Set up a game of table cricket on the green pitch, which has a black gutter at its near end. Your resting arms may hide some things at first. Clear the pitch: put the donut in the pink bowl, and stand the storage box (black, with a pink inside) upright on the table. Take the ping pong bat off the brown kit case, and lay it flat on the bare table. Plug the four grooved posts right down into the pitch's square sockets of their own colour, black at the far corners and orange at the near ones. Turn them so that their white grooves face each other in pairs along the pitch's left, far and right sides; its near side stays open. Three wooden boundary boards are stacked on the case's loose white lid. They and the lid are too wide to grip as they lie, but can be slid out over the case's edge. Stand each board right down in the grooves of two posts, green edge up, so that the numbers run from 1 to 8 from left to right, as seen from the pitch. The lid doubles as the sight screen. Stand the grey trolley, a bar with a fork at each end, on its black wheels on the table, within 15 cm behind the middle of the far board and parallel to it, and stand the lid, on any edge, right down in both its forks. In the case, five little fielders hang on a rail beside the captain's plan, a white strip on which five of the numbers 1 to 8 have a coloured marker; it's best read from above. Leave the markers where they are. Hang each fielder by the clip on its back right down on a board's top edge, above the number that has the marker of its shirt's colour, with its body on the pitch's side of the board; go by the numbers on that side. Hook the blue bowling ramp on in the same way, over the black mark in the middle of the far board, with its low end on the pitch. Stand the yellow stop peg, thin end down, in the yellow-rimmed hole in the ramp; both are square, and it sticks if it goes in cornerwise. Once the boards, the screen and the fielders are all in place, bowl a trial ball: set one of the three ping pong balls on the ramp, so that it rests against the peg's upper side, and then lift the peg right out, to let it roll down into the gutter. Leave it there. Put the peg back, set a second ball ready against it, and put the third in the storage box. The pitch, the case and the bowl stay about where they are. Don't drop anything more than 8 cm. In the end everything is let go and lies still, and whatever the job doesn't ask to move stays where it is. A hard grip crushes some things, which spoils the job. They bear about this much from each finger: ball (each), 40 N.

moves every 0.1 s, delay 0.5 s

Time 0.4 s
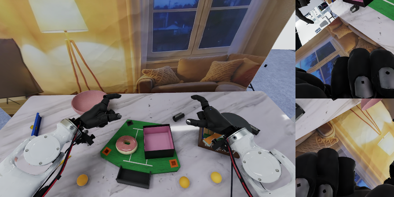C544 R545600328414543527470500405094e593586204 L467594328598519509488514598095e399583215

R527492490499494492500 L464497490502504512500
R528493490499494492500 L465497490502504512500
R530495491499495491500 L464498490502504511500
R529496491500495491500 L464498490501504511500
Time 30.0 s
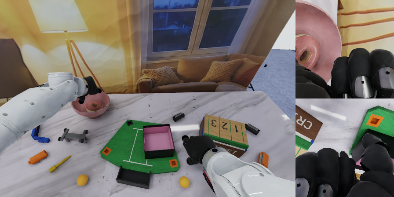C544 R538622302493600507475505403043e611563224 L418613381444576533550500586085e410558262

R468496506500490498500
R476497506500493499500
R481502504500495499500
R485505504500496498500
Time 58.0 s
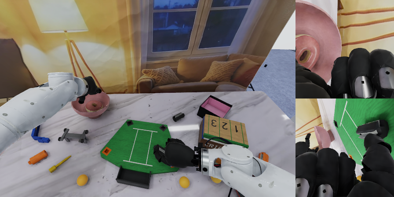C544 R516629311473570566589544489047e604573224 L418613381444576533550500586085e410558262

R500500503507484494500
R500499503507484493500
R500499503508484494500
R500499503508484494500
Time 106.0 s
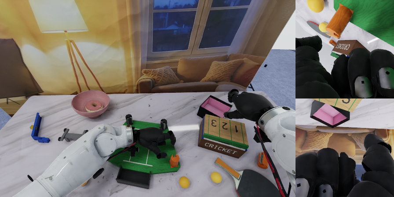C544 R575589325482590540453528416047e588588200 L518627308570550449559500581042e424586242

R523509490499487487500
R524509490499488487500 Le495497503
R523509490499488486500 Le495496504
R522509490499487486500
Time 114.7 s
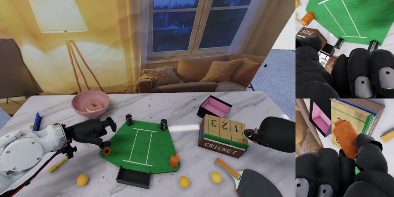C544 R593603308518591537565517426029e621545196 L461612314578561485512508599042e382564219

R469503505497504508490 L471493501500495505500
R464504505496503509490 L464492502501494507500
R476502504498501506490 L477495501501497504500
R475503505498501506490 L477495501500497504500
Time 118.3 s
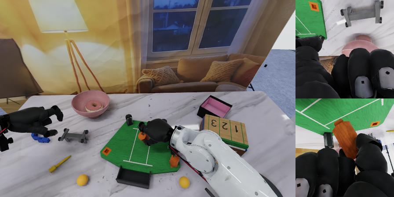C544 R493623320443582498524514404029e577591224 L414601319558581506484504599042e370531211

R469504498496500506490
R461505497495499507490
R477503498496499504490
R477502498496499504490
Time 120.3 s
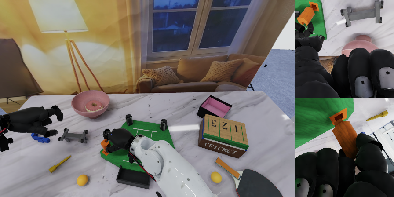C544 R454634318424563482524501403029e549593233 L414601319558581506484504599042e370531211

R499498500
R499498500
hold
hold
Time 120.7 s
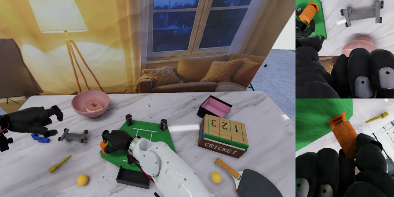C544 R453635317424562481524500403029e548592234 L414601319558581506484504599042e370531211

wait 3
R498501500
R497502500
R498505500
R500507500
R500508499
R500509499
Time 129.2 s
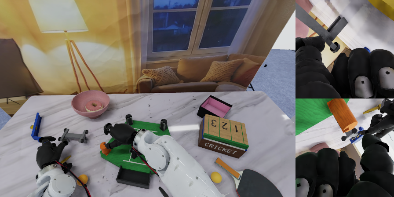C544 R457626319424562481524500403042e552593232 L397639325510526596401500511036e403587210

L502499502
L502499502
L501498501
hold
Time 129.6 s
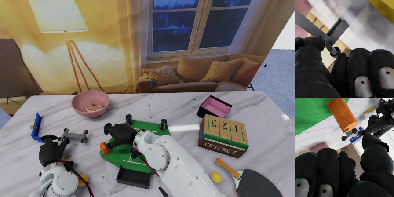C544 R457626319424562481524500403042e552593232 L397640327510526596401500510036e405588212

hold
hold
L500500500500500500465
L500500500500500500465
L500500500500500500487
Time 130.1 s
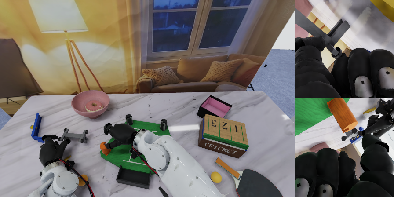C544 R457626319424562481524500403042e552593232 L397640328510526596401500511036e405588212

L500500500500500500487
L500500500500500500487
hold
hold
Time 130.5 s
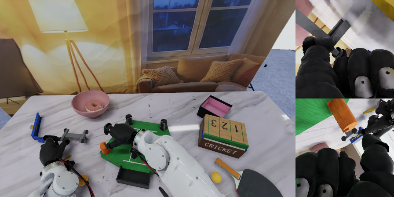C544 R457626319424562481524500403042e553593231 L397640328510526596401500511016e404587212

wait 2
R514497500500501499500 L502485500500500502490
R529494500500503498500 L505471500499501504490
R536492502501504497500 L506463500500502504490
R521494500501503498500 L503476500
R521493500500503499500 L507478500500502506490
R528492499500503498500 L512474499499503511490
R537492502500504497500 L517468500500505512490
R536491501500504498500 L517471500499505512490
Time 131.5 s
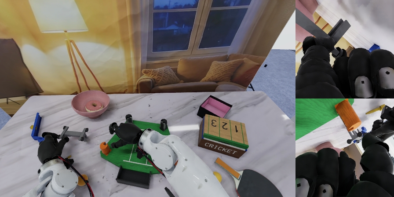C544 R467624319425564483521499402043e558594229 L399631328511527596401496512016e402586211

R536491501501504498500 L517473500499505512490
R535491500501504498500 L517473500499505512490
R521495500 L510482501500503507490
R521495500500503498500 L510488501500503507490e499499500
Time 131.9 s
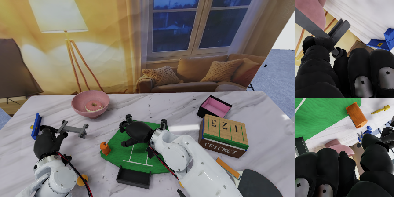C544 R478622319426566487517498401043e565594224 L404621328511529595403484517016e397582209

R528493500500503498500 L514488501499504510490e499499501
R536491502500504497500 L516488500499504511490
R536491501500504497500 L517490500499504512490
R535490501501504498500 L517492501499505512490
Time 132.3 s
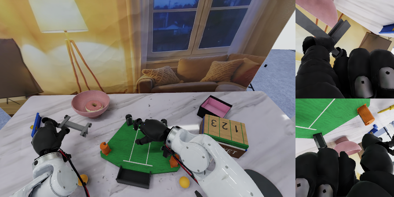C544 R491619319427568491511499401043e573594220 L410611328512532594407470523016e394579210

R536492501500504497500 L517493501499505512490
R522496500500503498500 L509495501500503507490
R521494501501503498500 L510495501500503507490
R528493500500503498500 L513493501499504511490
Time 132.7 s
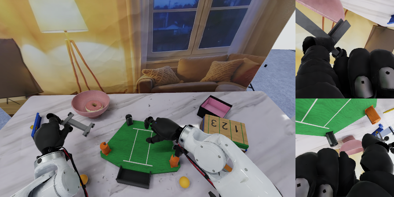C544 R502617319429570493507498400043e579592217 L415608327512536593414457528016e393579210

R537491501500504497500 L516493502499504512490
R537492501500504497500 L517493502500505512490
R536492501500504497500 L517494501499505511490
R536492501500504497500 L516494501499504512490
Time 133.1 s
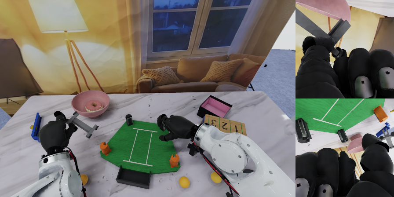C544 R514614319431573497502497400043e586589213 L421606327512539591424444534016e391576213

R535492501501504497500 L517494501500505512490e504505496
R536492501501504497500 L516498501499504511490
R535492500500504498500 L514501500498503510490
R521495500500503498500 L518500500498504513490
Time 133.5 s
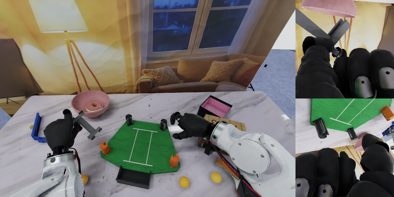C544 R529610320434575500496497400043e592586210 L428604327511543590437433540016e390575216

R507498500 L522499500499506516490
L523499500499506517490
L524499501498506518490
L523498502498506517490
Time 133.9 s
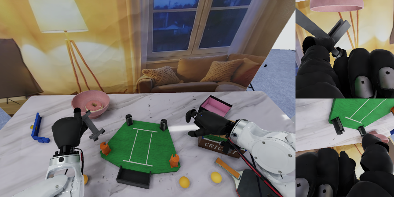C544 R544607320437577504490497401043e597583207 L435602328509546588454423545016e391576216

L524496502499507517490
L525496502499508518490e502502503
L525497501499507517490e505506497
L522499500498505516490
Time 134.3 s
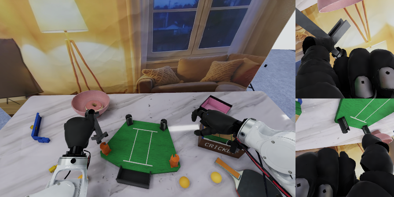C544 R545607320438578505489498401043e599582206 L445603327505550586480416550016e391576218

L524498501498506517490
L525496502499507517490
L525496502499507517490e504503506
L526496501499507517490e506504506
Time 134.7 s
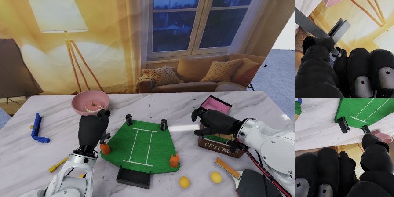C544 R545607320438578505489498401043e599582206 L455602328500552585508415552016e391574222

L525496501499506516490
L526498502499507516490
L527499502499507516490
L527501502499507517490
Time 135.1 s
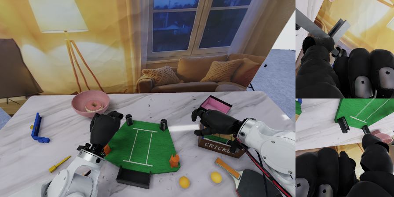C544 R545607320438578505489498401043e599582206 L465603328494554584537423553016e392575224

L527502501499507517490
L527502501500507517490
L527502502500507517490
L527507502499507517490
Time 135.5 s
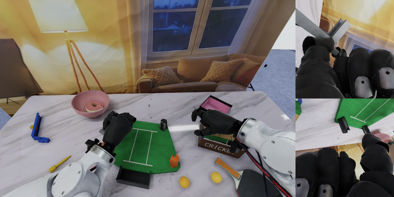C544 R545607320438578505489498401043e599582206 L475604328488554583559437550016e394575228

L527510502499507517490
L525518502499507516490
L523523502499506514490
L517520501499504511490
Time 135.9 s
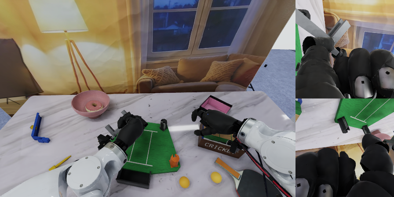C544 R545607320438578505489498401043e599582206 L485607327482552584579457544016e399576235

L517521501500504510490
L518525502500505511490
L519527501499505511490
L512515501499503506490
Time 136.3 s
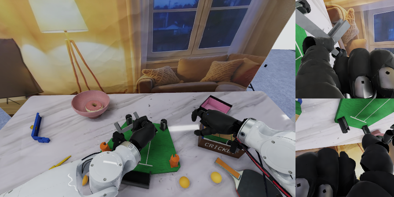C544 R545607320438578505489498401043e599582206 L495615328477549584591478537016e405577241

L508512501500502503490
L505514502500501503490
L506515501500501503490
L506512501500501502490
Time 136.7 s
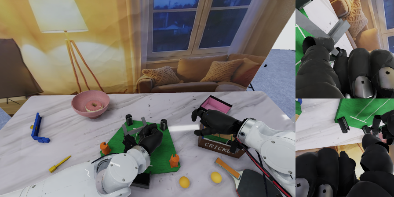C544 R545607320438578505489498401043e599582206 L501625328475546585595494531016e411579245

L505509500500501502490
L504507500
L504506501
L504506501500501501490
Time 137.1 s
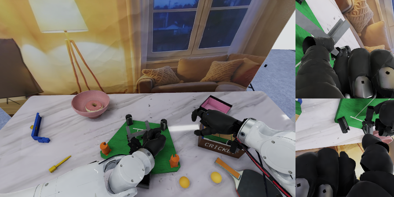C544 R545607320438578505489498401043e599582206 L503631328474545585596499529016e415580246

L505506500
L504506500500501501490
L503503500
L503500500
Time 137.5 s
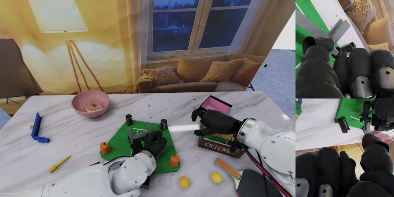C544 R545607320438578505489498401043e599582206 L504635328474545586596501529016e418581246

L503498500
L503498500
L502498501
L502498501
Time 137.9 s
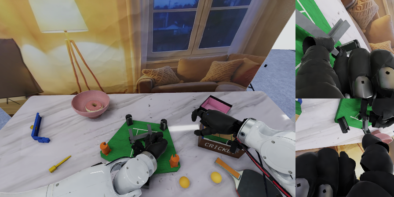C544 R545607320438578505489498401043e599582206 L505638328474545586596503528016e419581247

L502499500
L501499501
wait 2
L500502500
L500505499499501500490
L501507498
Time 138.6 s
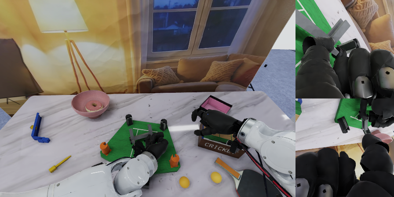C544 R545607320438578505489498401043e599582206 L505638328474545586596502527016e419581247

L500507498498501499490
L500507496493501498490
L500506496489500497490
L498506496487500497490
L500500500500500500490
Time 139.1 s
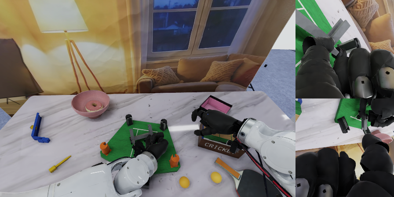C544 R545607320438578505489498401043e599582206 L505639328475545586596503527016e419581247

L500500500500500500490
L502504496496500499490
hold
hold
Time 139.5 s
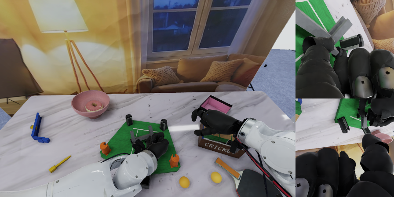C544 R545607320438578505489498401043e599582206 L507640327479557579597501525016e419581247

hold
L499501499499500500522
L499501499499500500522
L499500500500500500514
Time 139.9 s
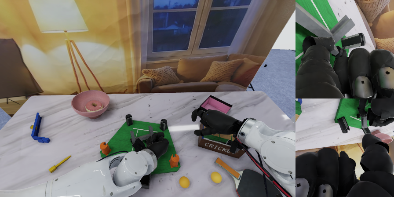C544 R545607320438578505489498401043e599582206 L507640327479557580597501525015e419580247

hold
hold
hold
hold
hold
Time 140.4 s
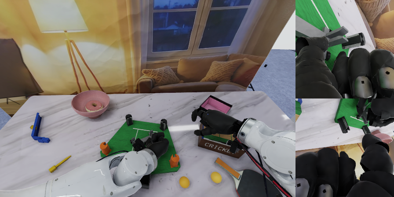C544 R545607320438578505489498401043e599582206 L507640327479557579597501525030e419580247

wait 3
L500487494499499498500
L498473488498497497500
L498474490499497497500
R486506504501495497500 L493481495498496494500
R473511507502490493500 L485485498496493492500
R469511508501490493500 L483486501496493493500
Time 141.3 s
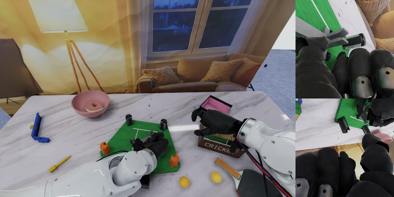C544 R545607320438578505489498401043e598582206 L507639326479558579597500526030e418580247

R469510509501490493500 L482487501496493492500
R467511509502489493500 L479487501496492491500
R469509508502490494500 L480489501497492493500
R469510508502489493500 L479490501496492493500
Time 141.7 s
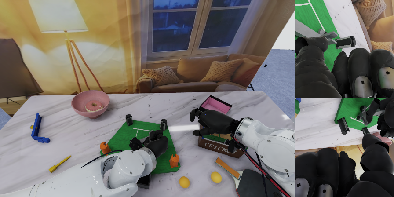C544 R541609321442582502495499400043e597582209 L503630323478563575594494533030e413580244

R467512510502488492500 L476489500495492491500
R469510509501490493500 L476490502497493493500
R469509508502490493500 L475491502497493493500
R467511509502489492500 L473491500496492491500
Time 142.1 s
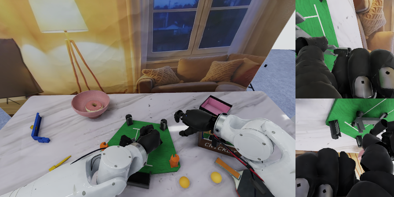C544 R529614324451587497510501400043e593584220 L496625323478569569589486543030e407579240

R469510508501490493500 L474492501496492493500
R473515507501491494500 L473493500496492493500
R474523507502491494500 L470492500496492491500
R477522505501493496500 L472494500497493493500
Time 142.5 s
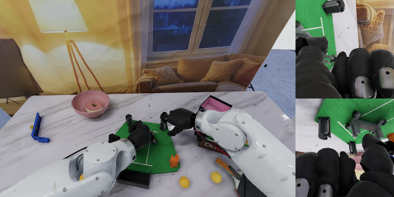C544 R519618327462592493523502403043e588584229 L488621324479575563583480552030e402577237

R487510502500497498500 L471494500496493493500
R496502501 L472494498496493492500
L472494500497493494500
R498500500 L484498499498496496500
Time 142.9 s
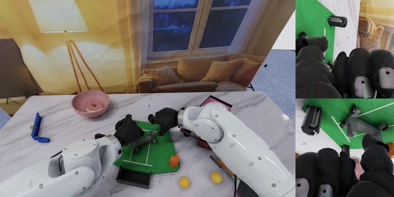C544 R507626331474596491538501408043e580584238 L475617324483582554572473564030e394574231

R498500500 L487497499499497497500
L487498498498496496500
L486498499498496497500
L490498499498497497500
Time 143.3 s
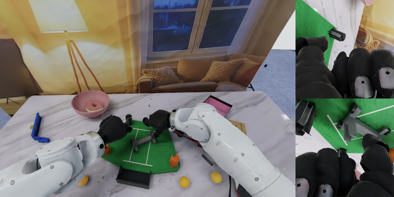C544 R504628332476597490540501409043e577584241 L466615323487586549563470571030e389570227

L492498500499498498500
L492498500499498498500
L492499499499498498500
L492499499499498498500
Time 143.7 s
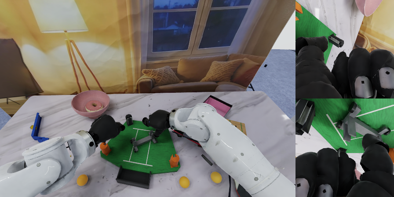C544 R504628332476597490541501409043e577584241 L459614323489589545557468576030e386567224

L493499499
L496499500
hold
hold
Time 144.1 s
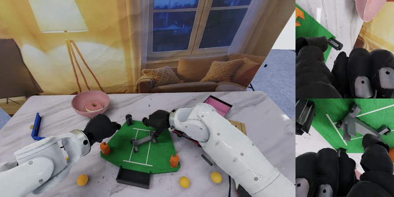C544 R504628332476597490541501409043e577584241 L456613323490590544554468578030e384565222

hold
R499507501
R499512501
R499514500499499500500
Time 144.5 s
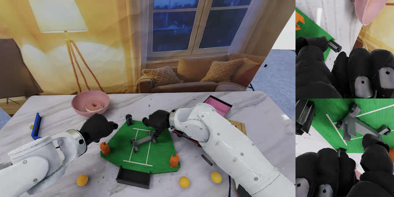C544 R504628332476597490541501409043e577584241 L454613323491590543553468579031e383564221

R499508499
R499506500
R499506501
R499508500
R499507500
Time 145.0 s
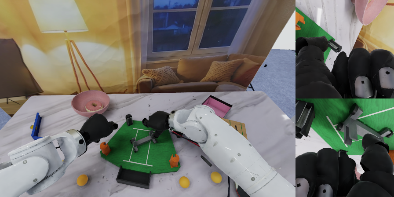C544 R504631332476597490541501409043e576584241 L454613323491590543553468579031e383564221

R499507500
R499506500
R500503500
hold
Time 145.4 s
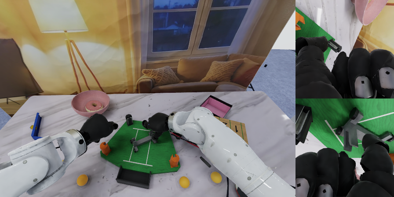C544 R503635332476597490541500409043e575584242 L454613323491590543553468579031e383564221

hold
hold
R500500499500499500460
R500500500500499500460
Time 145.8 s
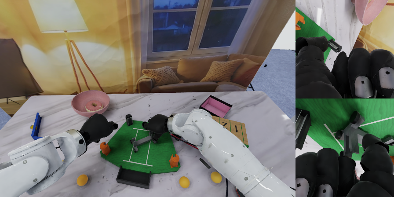C544 R503637332477597489541500409043e574584242 L454613323491590543552468579031e383564221

R500500500500500500487
R500500500499500500487
R500500499500500500487
hold
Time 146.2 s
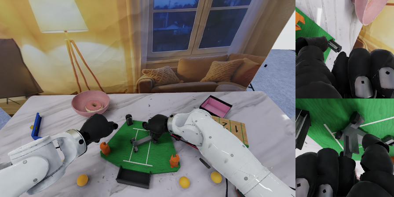C544 R503637332477597489542500409016e574584242 L454613323491590543552468579031e383564221

hold
hold
hold
R502485505500503500490
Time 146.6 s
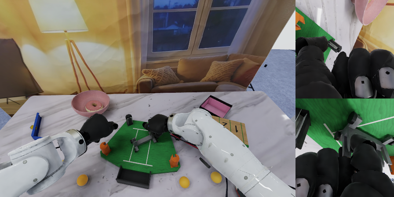C544 R503637332477597489542500409017e574584242 L454613323491590543552468579031e383564221

R503470510500505500490
R503476522501510501490
R506491532501515501490
R506502532500517500490
R505502533500517500490
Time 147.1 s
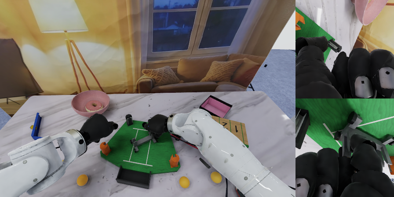C544 R503636332477597489540499408017e574584242 L454613323491590543552468579031e383564221

R504501533501517501490
R505500534501517501490
R504501532500516501490
R503500528500514501490
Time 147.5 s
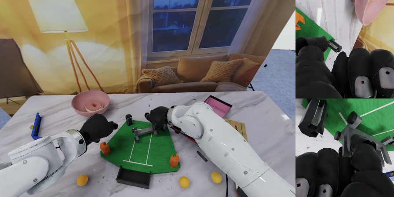C544 R506631343476597494522499402017e571584245 L454613323491590543552468579031e383564221

R502499521500510501490
R501505513500506500490
R500509509501504500490
R500511506500503500490
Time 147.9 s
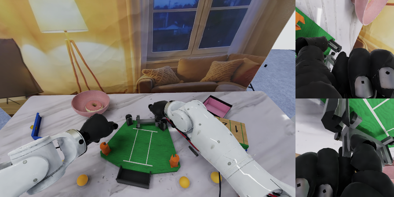C544 R509633356474597501497500400017e564582249 L454613323491590543552468579031e383564221

R500509504500502500490
R499506504500502500490
R499506503
R498506503500501500490
